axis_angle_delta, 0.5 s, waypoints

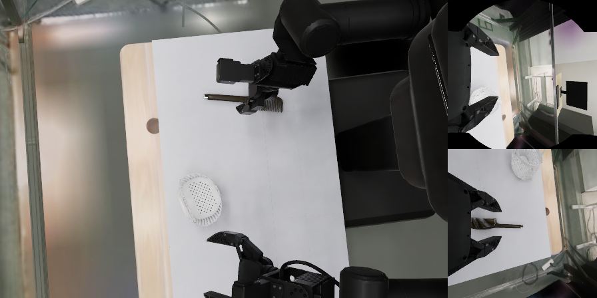R 247 -171 102, 34 -2 -94, -12 -99 -2, 70. L 374 225 236, 81 -12 -58, -15 -99 0, 108. Camera 308 35 1031, 0 -7 -100, -100 9 0

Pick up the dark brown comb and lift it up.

right position: -3.4 0.7 -1.8; rotation: 0.01 0.91 -0.42 5.4; gripper: 6.5
